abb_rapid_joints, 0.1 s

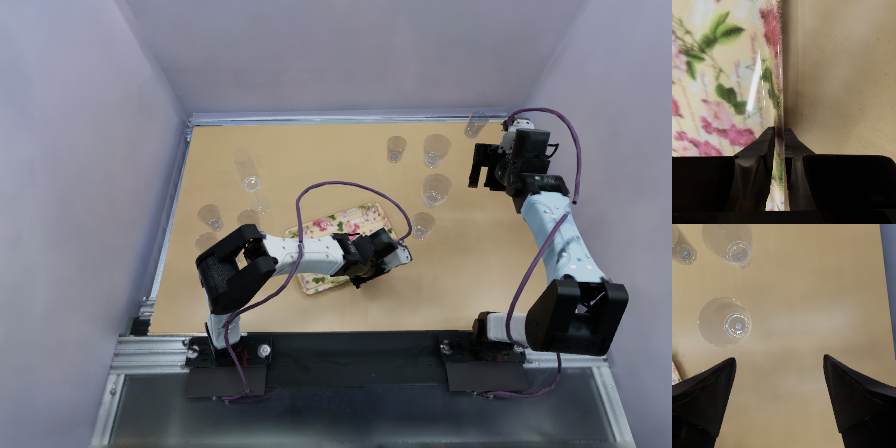R joints -6 74 63 -27 -1 0, 371 -340 212, 77 -7 -64, -10 -100 0, 82. L joints -64 106 64 -23 -6 11, 192 -26 27, 27 -32 -91, -93 -33 -16, 9. Camera -160 35 948, 48 1 -88, -1 -100 -1
T_ROB_R: MoveAbsJ [-6.2,74.3,62.7,-26.6,-0.6,0.1], vmax, fine, tool0;
T_ROB_R: g_MoveTo 82.5;
T_ROB_L: MoveAbsJ [-64.0,106.3,63.9,-23.5,-6.4,10.8], vmax, fine, tool0;
T_ROB_L: g_MoveTo 9.1;

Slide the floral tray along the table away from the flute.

T_ROB_R: g_MoveTo 83.2;
T_ROB_L: MoveAbsJ [-63.8,105.3,63.1,-22.7,-5.3,9.5], vmax, fine, tool0;
T_ROB_L: g_MoveTo 0.0;
